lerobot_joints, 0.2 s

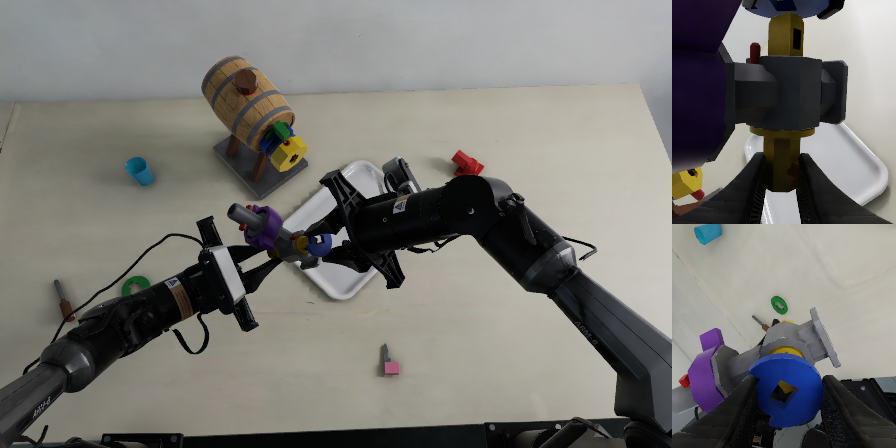R joints 33 89 -73 43 52 55, 263 5 274, 15 71 -69, -59 -49 -64, 38. L joints -15 79 -24 60 -45 -5, 274 84 209, 54 -79 -31, -79 -34 -51, 20. Camera 2 -4 857, 44 -1 -90, -3 -100 0
{"right_j1.pos": 32.8, "right_j2.pos": 88.7, "right_j3.pos": -72.8, "right_j4.pos": 42.6, "right_j5.pos": 52.4, "right_j6.pos": 54.6, "right_grip.pos": 38, "left_j1.pos": -14.5, "left_j2.pos": 79.2, "left_j3.pos": -24.3, "left_j4.pos": 60.5, "left_j5.pos": -44.7, "left_j6.pos": -5.3, "left_grip.pos": 20}

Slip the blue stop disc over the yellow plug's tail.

{"right_j1.pos": 33.2, "right_j2.pos": 88.3, "right_j3.pos": -72.6, "right_j4.pos": 41.4, "right_j5.pos": 52.5, "right_j6.pos": 20.1, "right_grip.pos": 26, "left_j1.pos": -14.5, "left_j2.pos": 79.2, "left_j3.pos": -24.3, "left_j4.pos": 60.5, "left_j5.pos": -44.7, "left_j6.pos": -5.3, "left_grip.pos": 8}
